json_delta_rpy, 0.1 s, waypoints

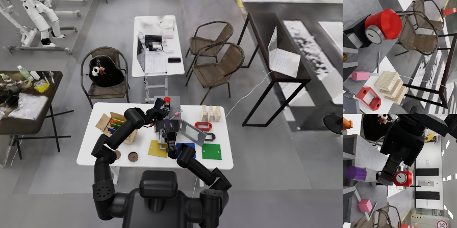R 536 -8 270, 96 21 -17, 21 -98 0, 39. L 640 4 294, 64 -54 -55, -65 -76 0, 13. Camera -106 -48 1380, 56 2 -83, 6 -100 2

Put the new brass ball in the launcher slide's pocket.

{"right": {"position": {"x": 0.5, "y": 0.4, "z": -0.4}, "rotation": {"roll": -0.2, "pitch": 0.2, "yaw": 0.1}}, "left": {"position": {"x": 0.7, "y": 1.9, "z": -0.9}, "rotation": {"roll": 0.4, "pitch": 0.7, "yaw": -0.4}, "grip": 0.21}}
